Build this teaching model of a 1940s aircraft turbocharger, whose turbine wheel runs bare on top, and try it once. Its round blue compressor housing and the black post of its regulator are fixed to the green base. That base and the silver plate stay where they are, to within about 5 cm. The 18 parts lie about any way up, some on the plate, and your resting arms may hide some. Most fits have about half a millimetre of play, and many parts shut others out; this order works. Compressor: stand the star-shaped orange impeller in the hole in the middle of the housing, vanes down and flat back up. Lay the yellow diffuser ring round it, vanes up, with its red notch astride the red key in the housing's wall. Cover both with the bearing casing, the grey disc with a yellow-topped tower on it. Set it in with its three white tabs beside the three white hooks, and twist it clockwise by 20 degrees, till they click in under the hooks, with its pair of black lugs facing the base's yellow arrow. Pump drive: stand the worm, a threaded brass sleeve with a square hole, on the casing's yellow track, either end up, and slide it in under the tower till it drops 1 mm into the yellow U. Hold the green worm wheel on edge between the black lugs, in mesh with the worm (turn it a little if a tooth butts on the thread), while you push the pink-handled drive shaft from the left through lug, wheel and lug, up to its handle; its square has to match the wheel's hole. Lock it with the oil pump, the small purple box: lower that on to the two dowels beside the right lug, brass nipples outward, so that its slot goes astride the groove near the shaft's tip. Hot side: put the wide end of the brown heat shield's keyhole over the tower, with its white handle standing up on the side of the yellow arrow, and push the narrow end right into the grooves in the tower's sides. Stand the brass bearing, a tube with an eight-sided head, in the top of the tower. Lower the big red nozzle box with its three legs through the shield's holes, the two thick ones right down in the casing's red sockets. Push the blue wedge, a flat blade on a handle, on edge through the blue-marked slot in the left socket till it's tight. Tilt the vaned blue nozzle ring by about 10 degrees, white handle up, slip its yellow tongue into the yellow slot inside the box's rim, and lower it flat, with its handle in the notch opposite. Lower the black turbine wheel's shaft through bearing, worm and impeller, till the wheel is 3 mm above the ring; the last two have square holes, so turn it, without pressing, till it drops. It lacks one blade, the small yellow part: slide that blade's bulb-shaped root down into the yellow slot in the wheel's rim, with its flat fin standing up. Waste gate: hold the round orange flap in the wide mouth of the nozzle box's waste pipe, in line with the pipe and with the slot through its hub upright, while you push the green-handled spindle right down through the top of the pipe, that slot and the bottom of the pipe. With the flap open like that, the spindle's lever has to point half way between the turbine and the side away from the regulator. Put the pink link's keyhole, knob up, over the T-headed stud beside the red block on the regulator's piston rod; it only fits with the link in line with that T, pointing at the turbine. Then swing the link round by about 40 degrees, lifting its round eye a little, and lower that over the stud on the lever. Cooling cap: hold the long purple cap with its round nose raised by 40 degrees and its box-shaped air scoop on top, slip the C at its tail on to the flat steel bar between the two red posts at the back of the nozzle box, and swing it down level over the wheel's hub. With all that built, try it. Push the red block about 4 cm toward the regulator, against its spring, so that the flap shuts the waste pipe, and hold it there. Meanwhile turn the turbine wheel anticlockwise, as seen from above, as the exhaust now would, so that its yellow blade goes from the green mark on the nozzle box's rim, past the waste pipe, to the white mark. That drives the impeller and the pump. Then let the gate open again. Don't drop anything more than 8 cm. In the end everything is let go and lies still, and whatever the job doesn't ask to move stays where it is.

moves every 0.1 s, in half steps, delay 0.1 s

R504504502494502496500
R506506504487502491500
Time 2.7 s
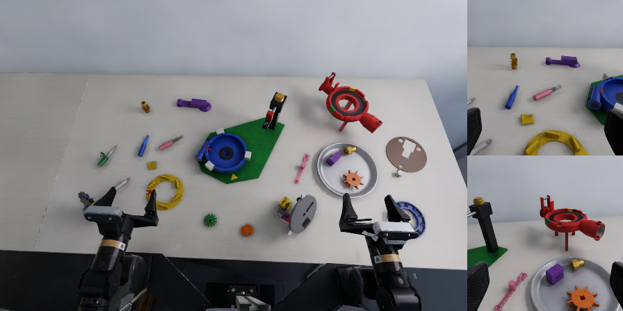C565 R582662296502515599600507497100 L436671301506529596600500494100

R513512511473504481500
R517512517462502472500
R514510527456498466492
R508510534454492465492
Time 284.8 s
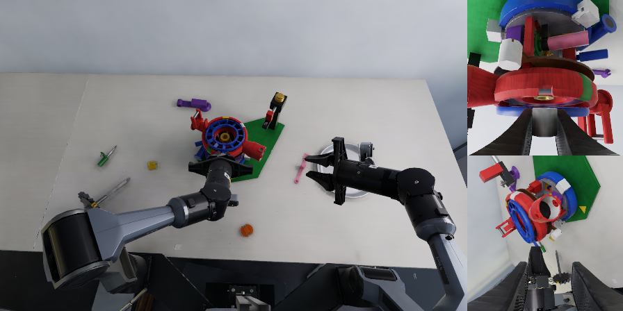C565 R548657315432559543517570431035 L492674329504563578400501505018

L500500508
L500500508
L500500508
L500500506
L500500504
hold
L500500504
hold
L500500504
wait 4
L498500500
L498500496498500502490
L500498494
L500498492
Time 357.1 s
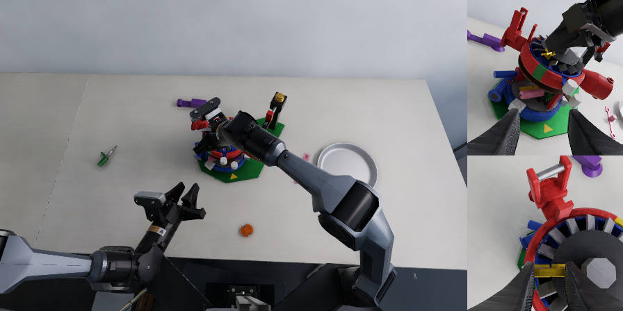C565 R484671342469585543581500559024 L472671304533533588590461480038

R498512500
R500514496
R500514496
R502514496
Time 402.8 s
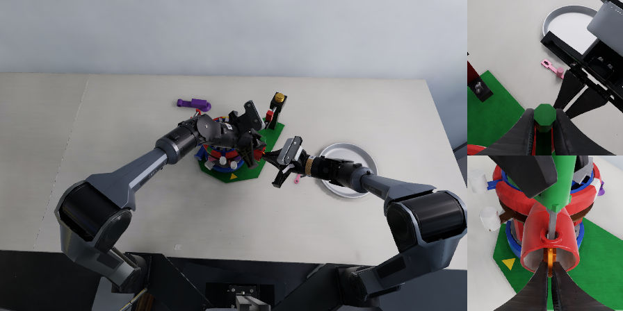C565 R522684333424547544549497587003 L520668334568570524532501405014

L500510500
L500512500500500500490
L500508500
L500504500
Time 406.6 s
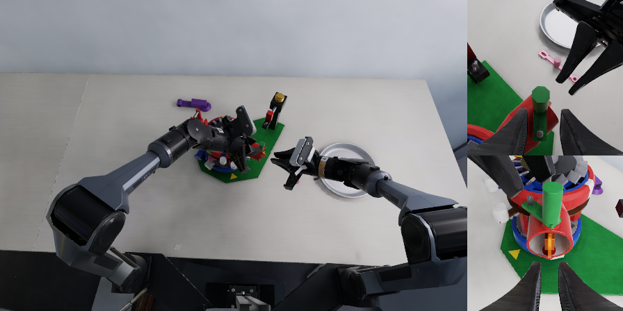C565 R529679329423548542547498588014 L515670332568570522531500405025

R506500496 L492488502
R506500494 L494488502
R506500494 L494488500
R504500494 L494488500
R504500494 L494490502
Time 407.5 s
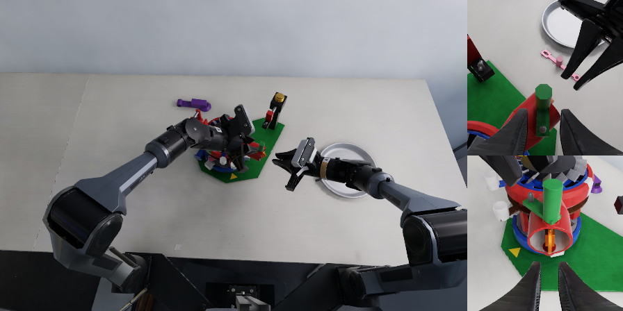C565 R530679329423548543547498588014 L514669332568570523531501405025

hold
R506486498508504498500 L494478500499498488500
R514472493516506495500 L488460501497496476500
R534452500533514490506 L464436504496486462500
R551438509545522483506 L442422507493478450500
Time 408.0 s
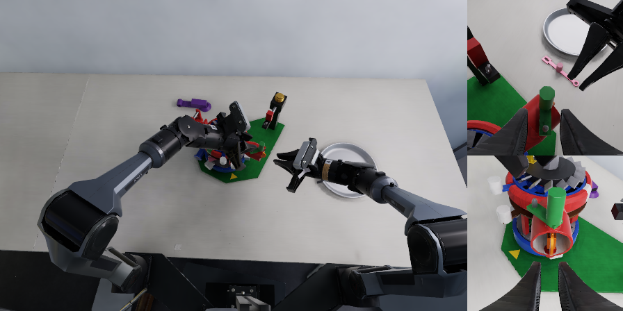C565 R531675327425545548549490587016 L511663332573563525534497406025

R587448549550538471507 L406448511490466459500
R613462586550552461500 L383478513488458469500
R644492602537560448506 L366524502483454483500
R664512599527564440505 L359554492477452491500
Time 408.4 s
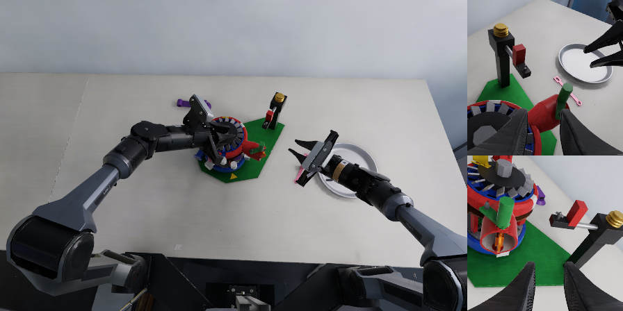C565 R547668337447539575562457566025 L493657334577550540554484417025

R666542567499562442505 L367564477478454493500
R658564539477558447500 L376564469478456493500
R656590499451554453500 L410550469484466493500
R659602471435546456500 L436538474488474495500
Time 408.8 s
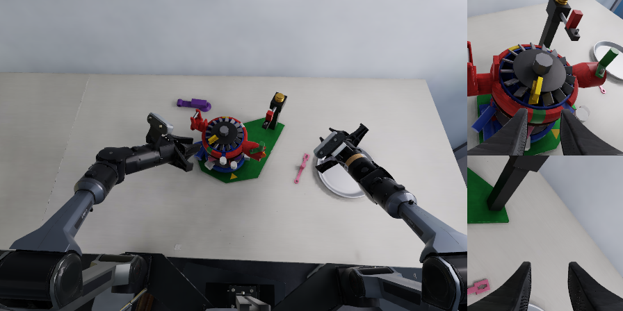C565 R573676345489554583564440548030 L471667330565555552573473437025

R604574470454532469500 L469520484494486494500
R554552469463510478500 L490510493498494496500
R512540471471494486500 L500504496
R484538471472480494500 L504502498
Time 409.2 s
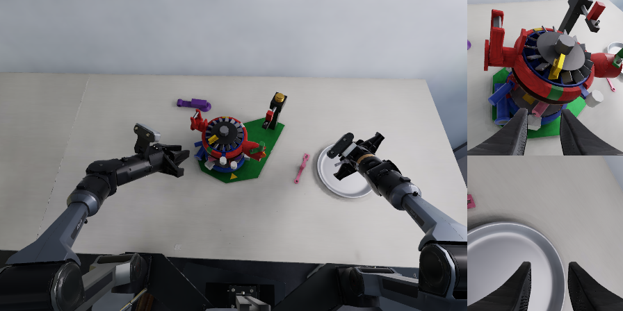C565 R587687339507573567561443555030 L467669328563555555576471442025

R471530476476478501500 L504502498
R449560441450454503500 L504502498
R446562427439462515500 L504502498
R445558417436476530500 L502502498
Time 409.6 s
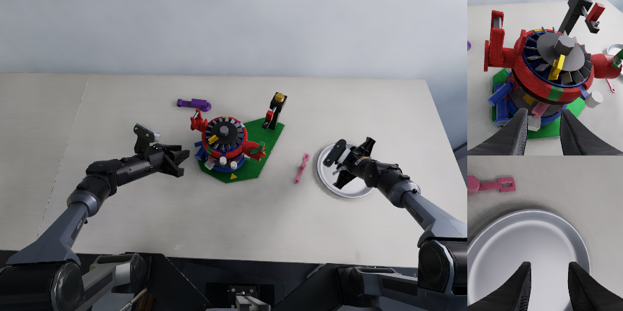C565 R580695330495587549550460577030 L467669328563555555576471442025

R415524449457474547500
R385496480477462559500
R393498524489466557500
R421512551491478547500
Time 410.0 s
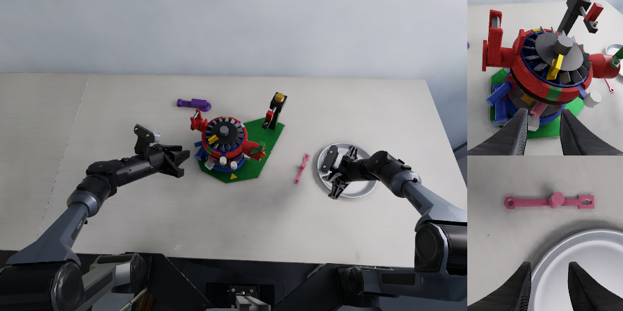C565 R567697325465589530544487589030 L467669328563554555576470442025

R459528556490494529500
R485534551489500515500
R494522530492502506500
R495510512494500504500
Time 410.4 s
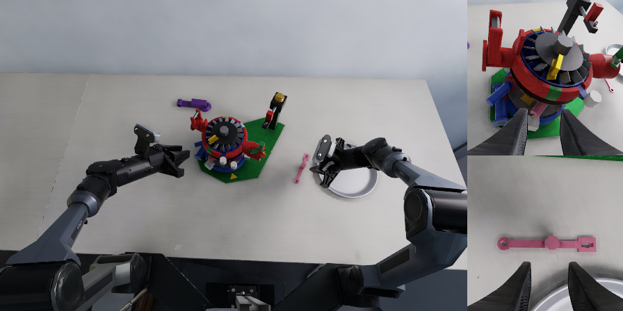C565 R563702334456586526544496590030 L467669328563554555576470442025

R492502502
R492500502
R492500500
R492500500
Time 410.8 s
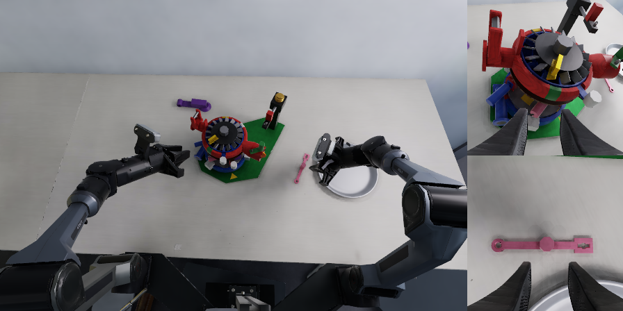C565 R563702334456586526544496590030 L467669328563554555576470442025

R494500498
R496500498
hold
hold
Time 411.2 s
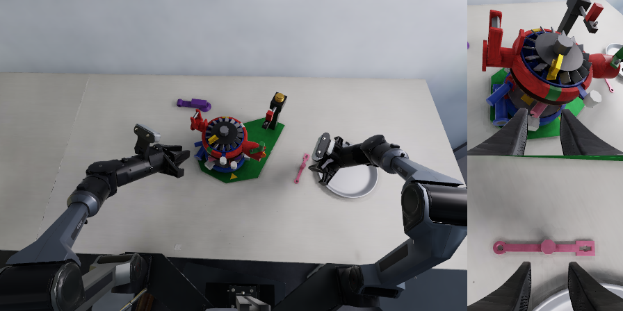C565 R563702334455586524544498590030 L467669328563554555576470442025

hold
hold
R495514510504502498500
R487530519506502498500
R481544525506504498500
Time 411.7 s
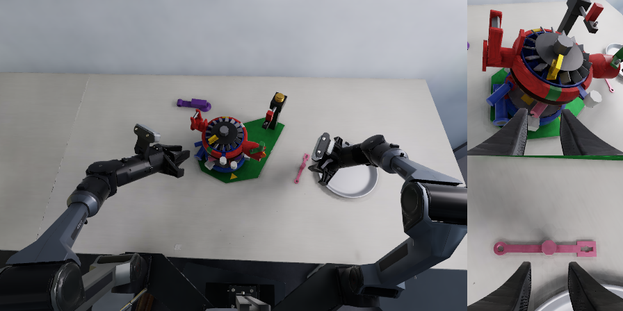C565 R562704335454586524545498590030 L467669328563554555576470442025

R475552523506502496500
R479542511502500498500
R482530501498498498500
R490516499
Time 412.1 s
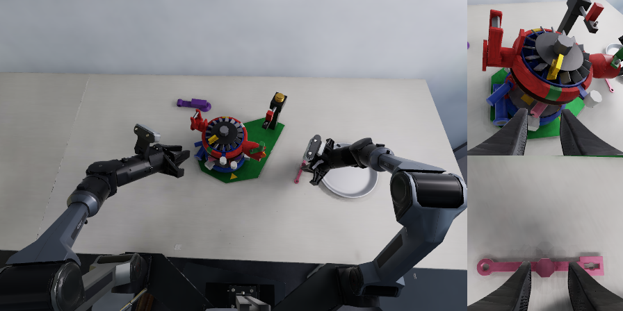C565 R558711337454586524545499589030 L467669328563554555576470442025

R496508502
R500502504
R500500504
R500502504
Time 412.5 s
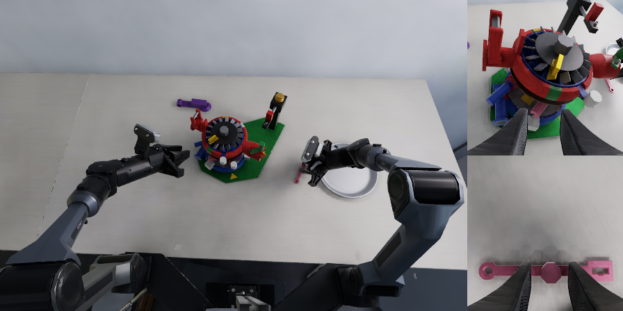C565 R557712336454586523544499590030 L467669328563554555576470442025

R500502504
R502500504
hold
hold
hold
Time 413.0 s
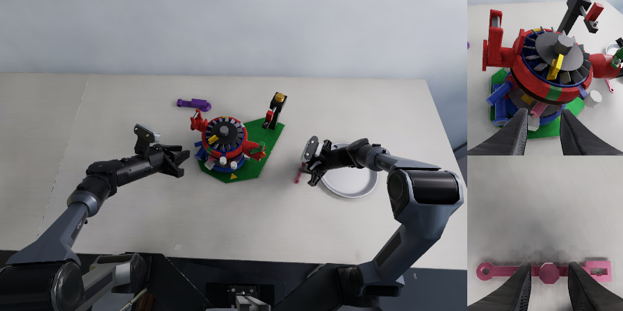C565 R558712337455586524545498589030 L467669328563554555576470442025

hold
R500500500502500500476
R500500500502500500476
R500500498500500500490
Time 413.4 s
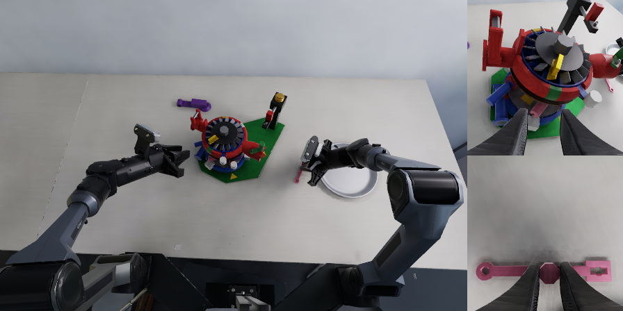C565 R558712337455586525545498589014 L467669328563554555576470442025

R500500498500500500493
R500500498500500500493
R500502498500500500493
hold
hold
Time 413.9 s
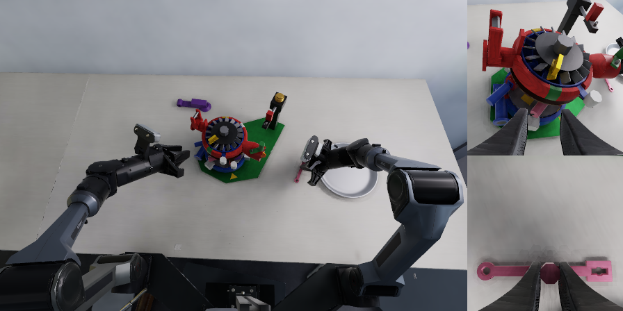C565 R558712337455586525545497589014 L467669328563554555576470442025

hold
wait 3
R500494494498500500490
R502486492496500502490
R500472492494502502490
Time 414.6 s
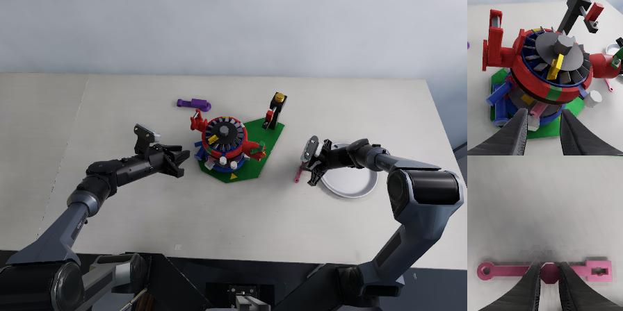C565 R558712337455586525545498589014 L467669328563554555576470442025

R498458492494502502490
R498456498498500502490
R498460508504498502490
R499470510
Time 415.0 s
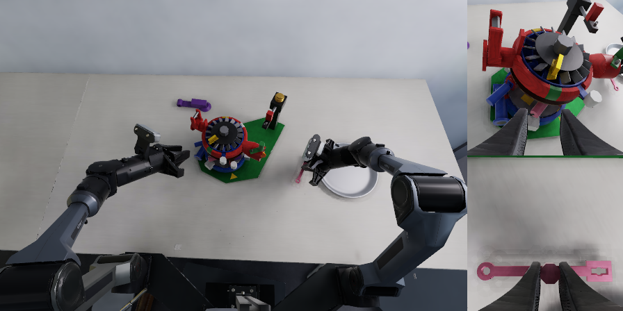C565 R558707336456586524546499589014 L467669328563554555576470442025

R499480510
R498486506
R498486506
R498486506
R498486506
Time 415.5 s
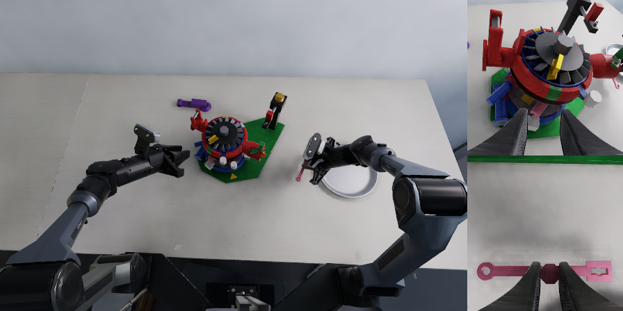C565 R558706336456586525546498589014 L467669328563554555576470442025

R498490504
R498494502
hold
hold
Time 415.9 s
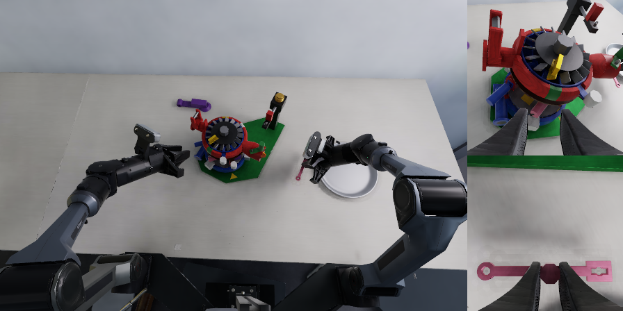C565 R557705337455586525544498590014 L467669328563554555576470442025

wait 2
R494484508500504500490
R487468513498508500490
R474430530504514500490
R460402538508516502490
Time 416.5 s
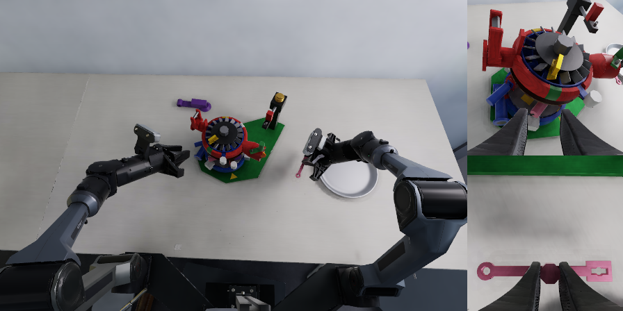C565 R556700339456586527548497587014 L467669328563554555576470442025

R450374543514518503490
R448360541516520505490
R448352533518520507490
R447348525520518507490
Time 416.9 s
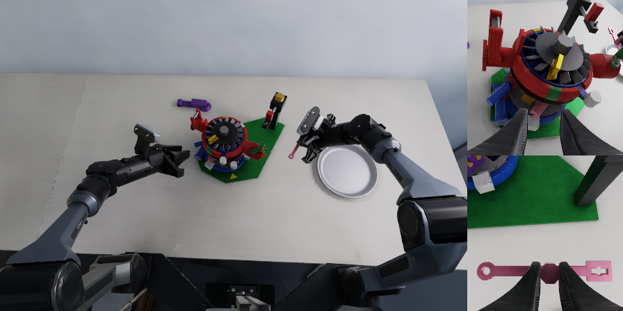C565 R548677347458581540557490581014 L467669328563554555576470442025

R449346511521520511490
R452344503521520513490
R452370501511528515490
R448396499503534518490
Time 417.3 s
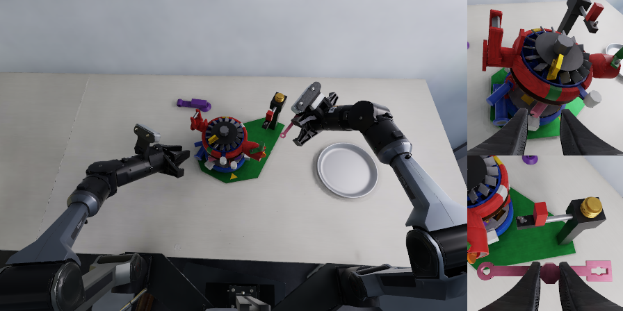C565 R540651348458574553567485573015 L467669328563554555576470442025

R434468504481544517490
R422524510465552514490
R417568515460550508490
R417592515460546502490
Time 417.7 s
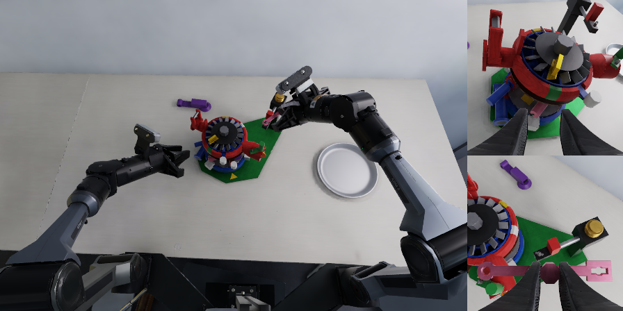C565 R527648350466578553584500554015 L467669328563554555576470442025

R426582510472534498490
R434566508482526497490
R450546507492516496490
R460534508496510498490
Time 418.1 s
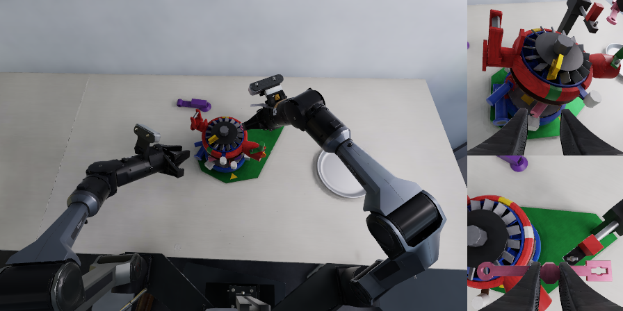C565 R517661351477586546592505538015 L467669328563554555576470442025

R472526508500502498490
R480522507
R486518505
R490516505502496500490
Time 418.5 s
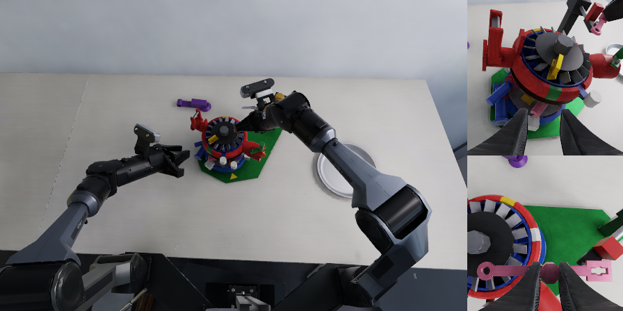C565 R514664351478587545593504537015 L467669328563554555576470442025

R490514505
R492514504
R492514504
R492512504
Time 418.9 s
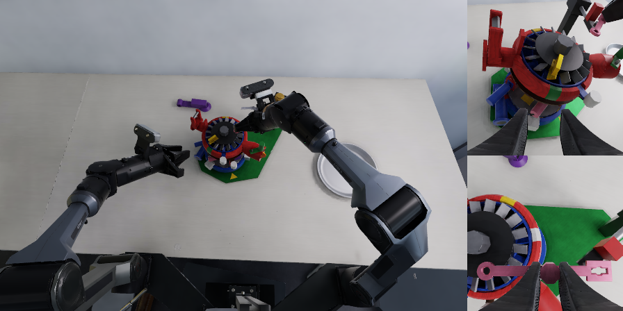C565 R514664351478587545593504537015 L467669328563554555576470442025

R492512504
R492512504
R492510504
R494508502
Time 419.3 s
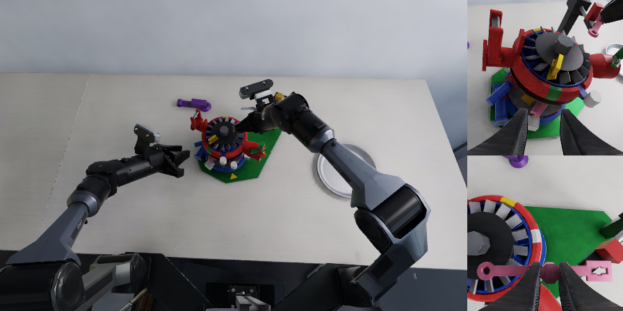C565 R514665351478586545593504538015 L467669328563554555576470442025

R496504500
hold
hold
hold
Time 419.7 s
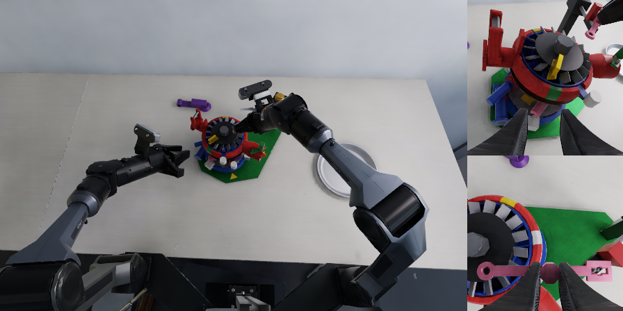C565 R513665351478586546592504538015 L467669328563554555576470442025

hold
R498506502502500500490
R496510504504500502490
R498514502502500500490
R500514500
R502510500
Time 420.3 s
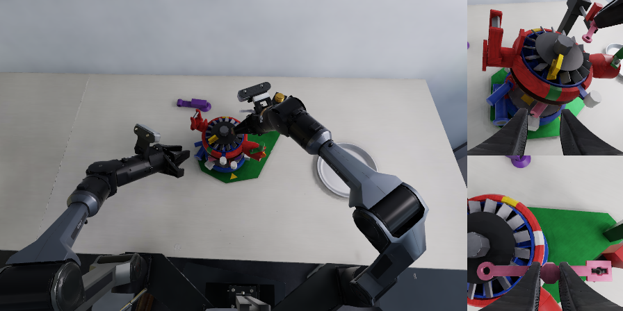C565 R513667351477586546592504539015 L467669328563554555576470442025

R502510502
R502510502
R504512502
R504512502
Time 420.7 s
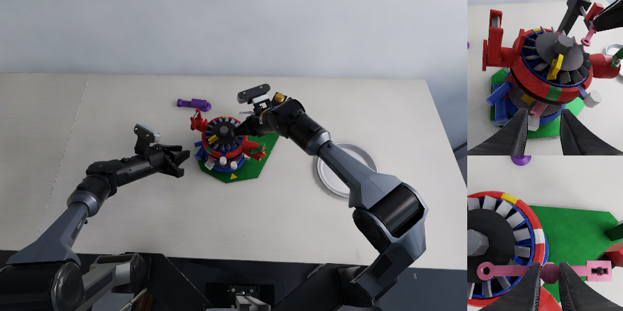C565 R513668351477586546592504539015 L467669328563554555576470442025

R504510502
R504510502
R504510502
R504510502
R504510502
R504510502
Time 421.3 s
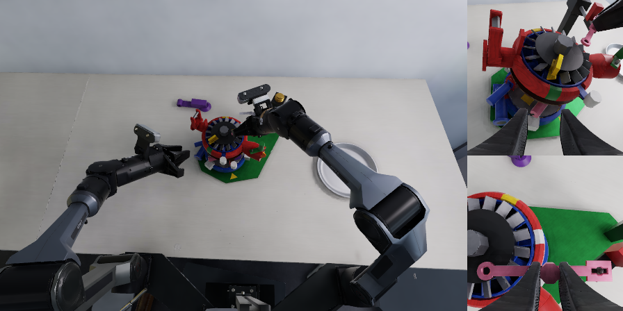C565 R513668351477585547592504539015 L467669328563554555576470442025

R502510500
R502508500
R502506500
R502506500
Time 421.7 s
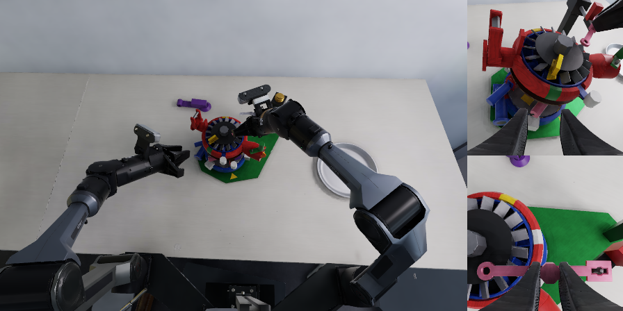C565 R513669351477585547592503539014 L467669328563554555576470442025

R500506500
R500506500
R500504500
R502504500
R500504500
R500504498
R500504498
R500504500
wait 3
R500498498
R500494498
R504492498498500498490
R506490498496502496490
R504488500498500498490
R502486500
R502488500
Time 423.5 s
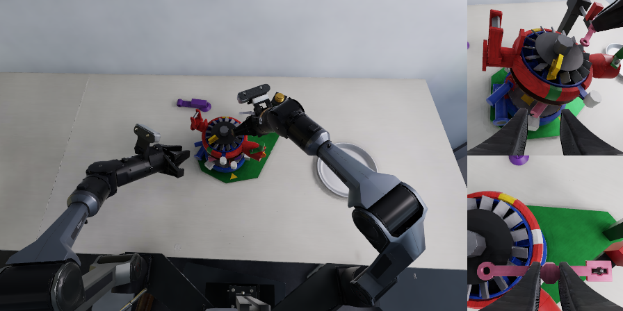C565 R513669351478586546592503539014 L467669328563554555576470442025

R502488500
R502486500
R502486500
R502488500
